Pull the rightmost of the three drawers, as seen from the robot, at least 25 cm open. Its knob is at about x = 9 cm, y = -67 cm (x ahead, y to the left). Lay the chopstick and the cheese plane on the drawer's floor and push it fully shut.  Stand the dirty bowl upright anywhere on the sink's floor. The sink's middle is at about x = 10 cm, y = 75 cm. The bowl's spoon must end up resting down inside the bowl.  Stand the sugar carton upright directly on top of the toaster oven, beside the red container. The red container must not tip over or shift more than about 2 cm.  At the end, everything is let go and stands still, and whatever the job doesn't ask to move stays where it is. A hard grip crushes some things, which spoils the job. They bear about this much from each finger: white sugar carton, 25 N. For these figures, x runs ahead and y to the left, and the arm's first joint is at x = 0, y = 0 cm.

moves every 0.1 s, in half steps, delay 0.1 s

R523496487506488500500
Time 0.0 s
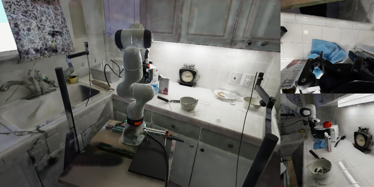C526 R502636592490599498410492544088e492526483

R549494474513474503500
R570490462519462503500
R583488448524458504500
R584486442526456505500
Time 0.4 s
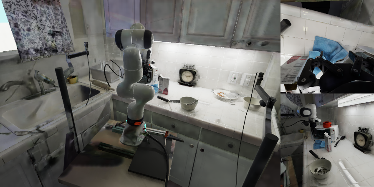C526 R512635589488599503405488528088e492526479

R579486439526454505500
R573486441528452505500
R569486444529452507500
R568488444529452507500
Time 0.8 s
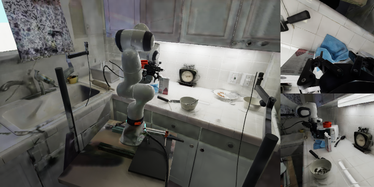C526 R525633582485598511401484503088e494526471

R568488446529452507500
R569488450529452507500
R570488454529452507500
R569488458529452507500
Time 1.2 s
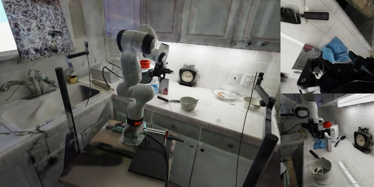C526 R538632575479596518404483478088e496527466

R568488461529450507500
R568488467527450507500
R570484475527450507500
R573486488525450508500
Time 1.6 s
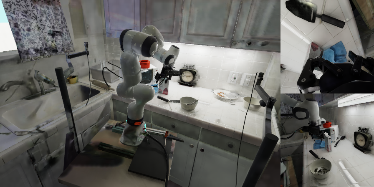C526 R550631569472593525412486455088e500528465

R577490500525448508500
R579498516523448508500
R580502528522448506500
R560504529516462504500
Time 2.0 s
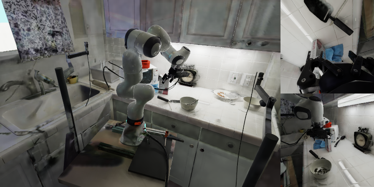C526 R559630569464588529424490436088e504528470

R552506538513464503500
R541506543513466503500
R537502544513466503500
R533502543511470503494
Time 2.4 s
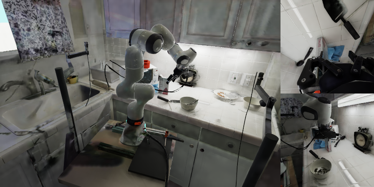C526 R566631573458586529435494424088e508527482

R527502538511474501494
R520502534509478502500
R514500529507482502500
R511498526507484502500
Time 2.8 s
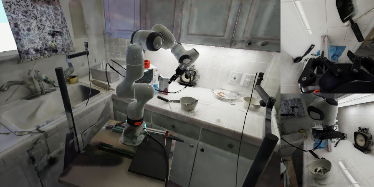C526 R569632579454585528444497417082e510528494

R511498524507486502500
R510496522507486502500
R508496521507488502500
R506496513507492502500
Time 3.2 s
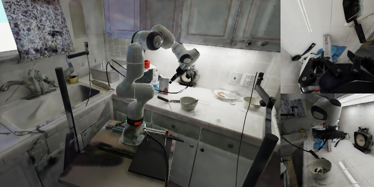C526 R570632582453584527449499414082e510530500

R504496507505494503500
R503494503505496503500
R502494501
R501492502
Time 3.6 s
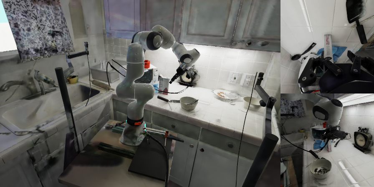C526 R571633582453584526450499413082e510530502

R500492500
R500494500
hold
hold
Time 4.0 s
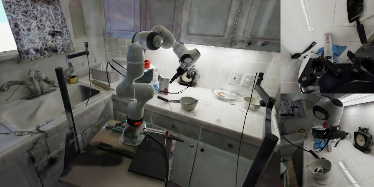C526 R571631582451583528451500413082e511530502

hold
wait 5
R485500521
R472500543500498500500
R456500558
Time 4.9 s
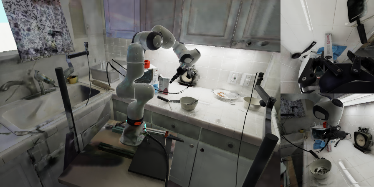C526 R570631583451582528451501413082e510530502

R449502562
R460504550
R466504543495504497491
R474504534497506497491
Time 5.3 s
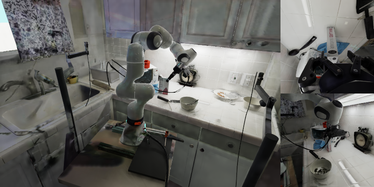C526 R562631591449582526455500411076e509530504

R476502532497506497492
R477502529497506497500
R480502524497508497500
R481502522499508498500
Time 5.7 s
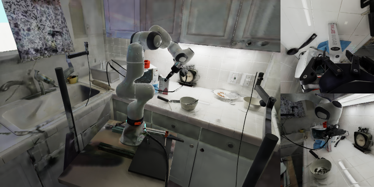C526 R559631594449582525455500411072e509530505

R483502519499508498500
R482502517499506498500
R483502515499506498500
R485502512499508498500
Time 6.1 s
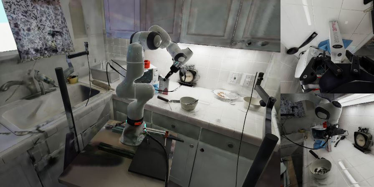C526 R558631596449582526455500411072e508530505

R487502512499508498500
R488502510499508498500
R488502508499508498500
R489502505499506498464
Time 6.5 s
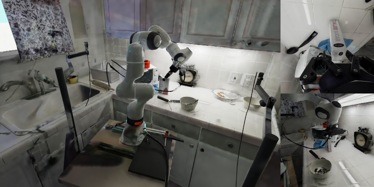C526 R557631597449582526454500411072e508530505

R489502505499506498464
R491500505499506498466
R491500505499506498475
R490500503499506498485
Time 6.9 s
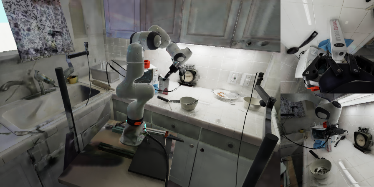C526 R557632598450583526453500412039e508530505

R489498499499504498494
R493498498
R496498495
R500500494
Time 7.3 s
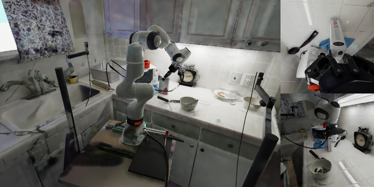C526 R555631598451582528451500413036e508530503

R504500493
R505500495
R503500497
hold
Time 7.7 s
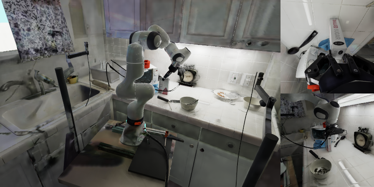C526 R556631597451583527452500412036e508530503

hold
R502500501500500500505
R502500501500500500505
R502500501500500500496
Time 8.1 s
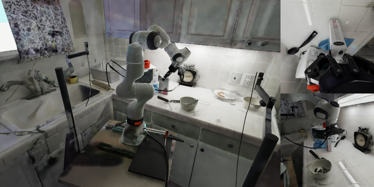C526 R556631597451583527452500412042e508530502

R502500501500500500493
R502500501500500500495
hold
hold
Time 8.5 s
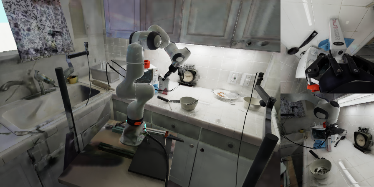C526 R556631597451583527452500412035e508530503

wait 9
R502500501500500500506
R502500501500500500506
R502500499501500502505
hold
hold
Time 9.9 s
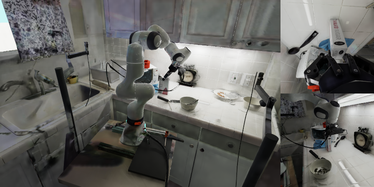C526 R556631598452583527452501412041e508530503

R496502499
R494500502
R494498502
R496498501
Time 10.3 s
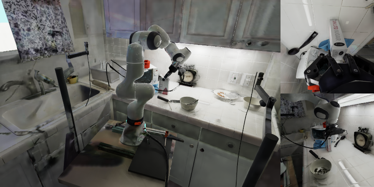C526 R556632597451583527452500412041e508530503

hold
R500498500500500500493
R500500500500500500493
R500500500500500500494
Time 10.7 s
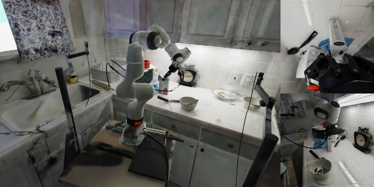C526 R556631597451583527452500413034e508530503

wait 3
R499494498
R499488496
R484472473
R472456452
R458440431
R446428415
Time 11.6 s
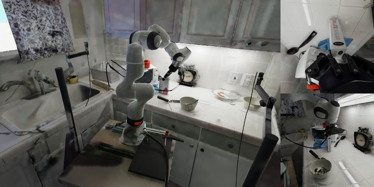C526 R555628593451583525452499412034e508529496

R434422410
R431420407
R444440431
R458462453
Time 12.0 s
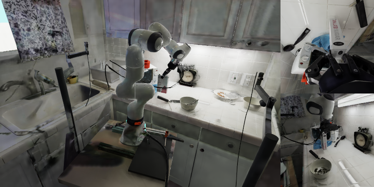C526 R549618583450583526452499412034e507527481

R472482473
R481498483
R489504489
R494502493
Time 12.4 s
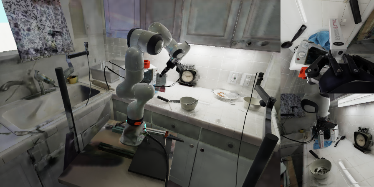C526 R546617581449582526453499412034e507527474

hold
R502496499
R502496501
hold
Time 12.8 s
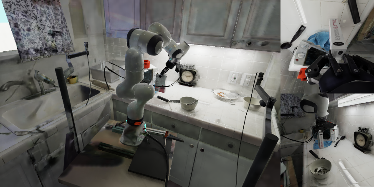C526 R545617580451583527452500413034e506527472

hold
hold
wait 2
R476464488500508500500
R450426476500516500500
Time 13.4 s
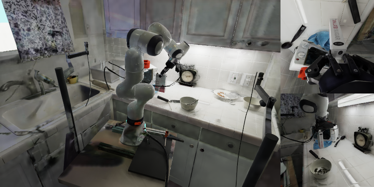C526 R545617580451583527451499413034e505528469

R425394469500524500500
R408374461504528499500
R400374459504530501500
R395384458504530501500
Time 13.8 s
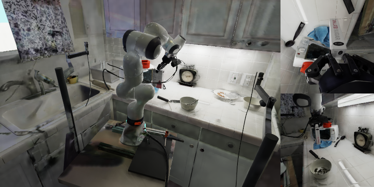C526 R533598578457583534438500421034e499532454

R395400465503532503500
R395412473501532502500
R398422484499534502500
R401428496499534502500
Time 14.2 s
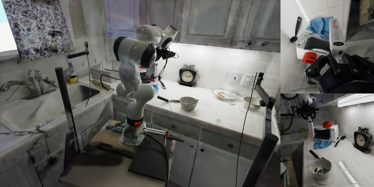C526 R518584575464584541426501433034e491538440

R403434510499536504500
R406438522502538506500
R412446533502538506500
R416454540502538506500
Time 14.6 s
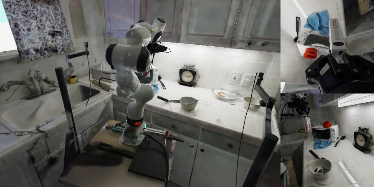C526 R504574577473584547415502448034e484541434

R441470533502528506500
R445472540502530506500
R445472548502532508500
R456476543500526508500
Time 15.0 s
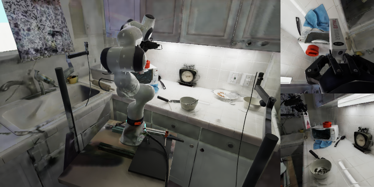C526 R495570582482583552407503463034e479542434

R452476553500528506500
R452474565500532506500
R451474584500538506500
R449478595500540506500
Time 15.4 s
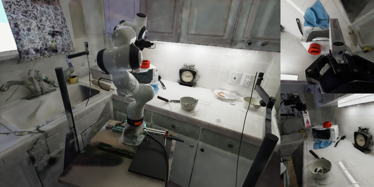C526 R488567589491582556402503480034e474541438

R456484605498542507500
R464488610498542507500
R473492613496542507500
R480496615495542505500
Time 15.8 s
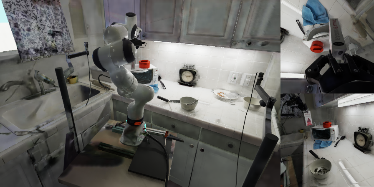C526 R481566601503582557400502502034e467538448

R484500616497540505500
R487502618497540505500
R491506619498538507500
R493508618498538507500
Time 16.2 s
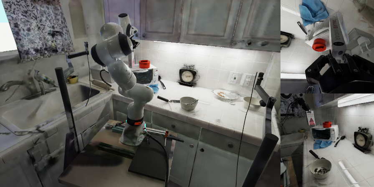C526 R479568615516582555403503523034e463534461

R497514617498536507500
R499516616498534507500
R502508589498524509500
R503510580498520509500
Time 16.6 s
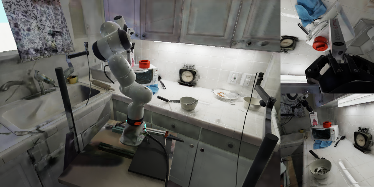C526 R478572627525582552408504538034e463532473

R507508571500518508500
R506510567500518508500
R504506553500512508500
R506506544500508508500
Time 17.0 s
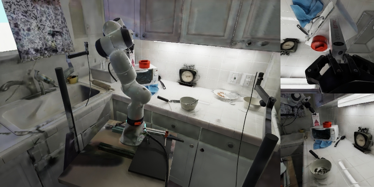C526 R477576635529582549412503547034e464531483

R508504535500506506500
R508506531500506506500
R508506529500506506500
R509504526500504506500
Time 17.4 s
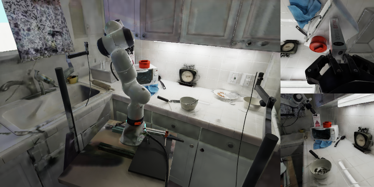C526 R477580638530582548413502550034e466530486

R509500525502504506500
R511500524502504506500
R509500525500504506500
R508500521500502506500
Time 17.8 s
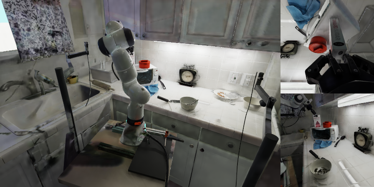C526 R477581639531582549414502551034e466530488

R509500516498502507500
R510500512498500507500
R510500512498500507500
R509500510498500507500
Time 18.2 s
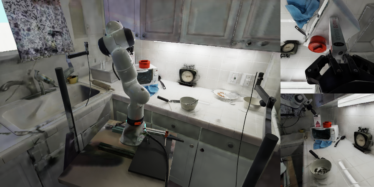C526 R477581640531582549414502551034e467530489

R509500510498500507500
R509500510498500507500
R506500507497500505500
R503502503
hold
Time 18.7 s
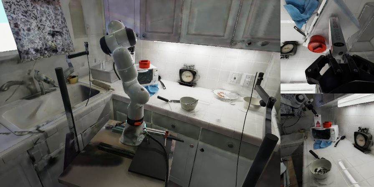C526 R479580642529583549414499552034e469530490

R498502494
R498502492
R498502492
R498502492
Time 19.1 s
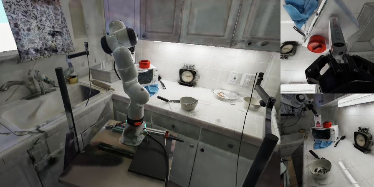C526 R479580642528583548414499551034e469529491

R500502494
R501502496
R501502496
R503500495
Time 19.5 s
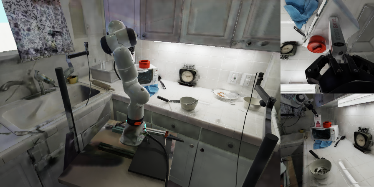C526 R478581641529583548414500551034e469529491

R503500497
hold
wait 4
R502500499500500500528
R502500499500500500528
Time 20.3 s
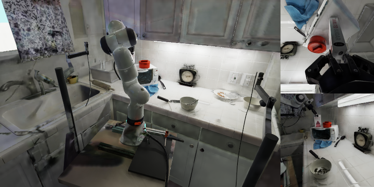C526 R478581641529583547414501552040e469529491

R502498499500500500527
R500492500502500501518
R490444488502502501509
R480400474503504503500
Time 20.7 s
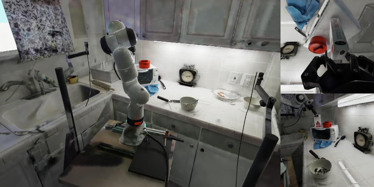C526 R479579640530583547415501553063e468530490

R492364465502514508500
R510346462499522513500
R538382456494530516500
R558426453491534521500
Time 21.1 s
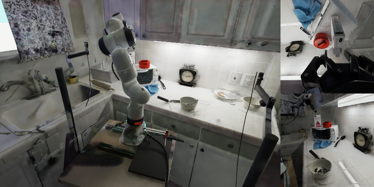C526 R482560633533585542421500561063e467530488

R564464460490534524500
R565494457488532524500
R564510453488532524500
R561518450488532524500
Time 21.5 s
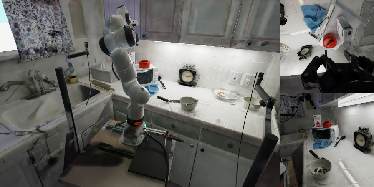C526 R491558626531589533430498571063e468529488

R559524444485532523500
R558532440485532523500
R556538439485530521500
R555542437487530520500
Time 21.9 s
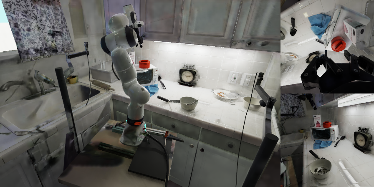C526 R502562615525595520442498581063e470529487

R555546435486530518500
R553546436486530518500
R552550434484530519500
R552550434484530519500
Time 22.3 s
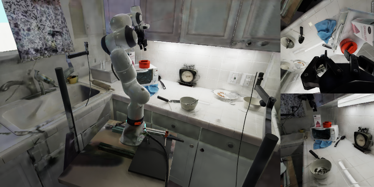C526 R510567606520597511451500587063e470529486

R550552434486530518500
R550552434486530518500
R550554434486530518500
R550554434486530518500
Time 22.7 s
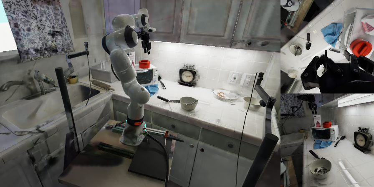C526 R518573596512599501462503592063e471528485

R550554434486528518500
R550556434486528518500
R548554435486528516500
R546556433486528516500
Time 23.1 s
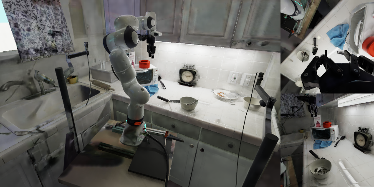C526 R528581584502600492474508596063e473528485

R546556433488528518500
R545556436488528518500
R545556436488528518500
R545556436488526518500
